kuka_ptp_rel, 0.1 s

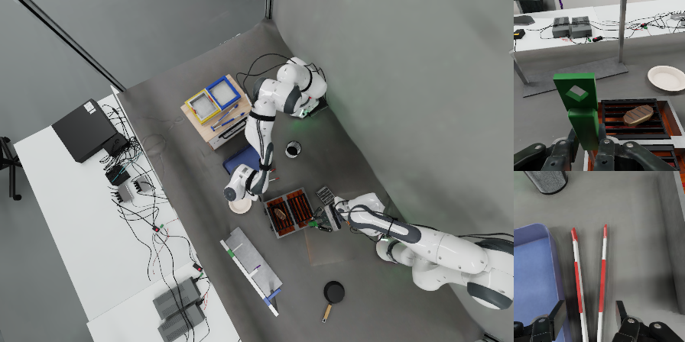R joints 14 39 18 -92 -1 105 -137, 480 -200 82, -43 -2 -90, 15 99 -9, 56. L joints -42 -11 -17 -150 85 142 -122, 348 138 226, 80 -9 -60, -13 -99 -3, 20. Camera 563 -58 1479, -8 -15 -99, -86 50 0

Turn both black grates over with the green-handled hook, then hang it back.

R: GRIP(56.2)
L: PTP_REL {A1 0.02, A2 -0.03, A3 -0.07, A4 0.00, A5 -0.06, A6 0.01, A7 0.01}
L: GRIP(0.0)
